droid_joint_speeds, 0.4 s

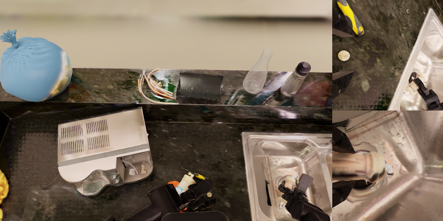R joints -7 -43 23 -56 -71 19 -15, 381 -549 -112, 43 -25 -87, -50 -86 0, 50. L joints -14 18 -56 -111 17 59 -1, 322 -125 41, 32 -56 -76, -87 -50 0, 65. Camera 45 44 1298, 49 3 -87, 3 -100 -2

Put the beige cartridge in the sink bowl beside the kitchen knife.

[-0.10, 0.09, 0.05, 0.21, 0.08, -0.06, 0.10, 0.92, -0.07, 0.02, -0.07, 0.09, 0.09, -0.07, 0.05, 0.36]
